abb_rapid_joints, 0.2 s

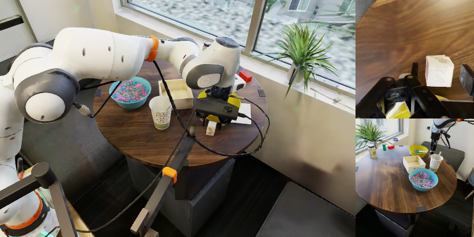R joints -12 26 -9 -87 5 113 -52, 640 -229 56, -2 0 -100, -49 87 1, 52. Camera 104 -579 755, 49 48 -73, 71 -70 1
MoveAbsJ [-12.2,26.2,-9.2,-87.4,4.7,112.6,-52.4], vmax, fine, tool0;
g_MoveTo 52.1;

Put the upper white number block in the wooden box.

MoveAbsJ [-12.3,25.5,-9.0,-89.5,5.2,115.3,-52.7], vmax, fine, tool0;
g_MoveTo 11.2;
